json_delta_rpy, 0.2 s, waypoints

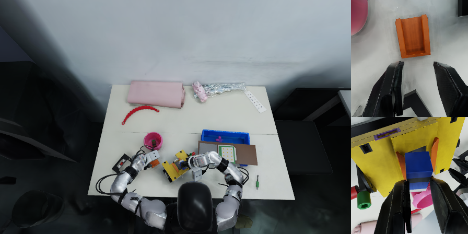R 247 23 167, 11 46 -88, -45 81 37, 24. L 269 227 72, 13 -19 -97, -89 -45 -3, 34. Camera 15 51 1146, 47 3 -88, 4 -100 -1

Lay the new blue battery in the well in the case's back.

{"right": {"position": {"x": 3.6, "y": 10.0, "z": 7.0}, "rotation": {"roll": -1.1, "pitch": -2.5, "yaw": 3.0}, "grip": 0.16}, "left": {"position": {"x": 0.6, "y": -1.1, "z": -2.1}, "rotation": {"roll": -1.5, "pitch": 0.0, "yaw": 3.6}, "grip": 0.43}}
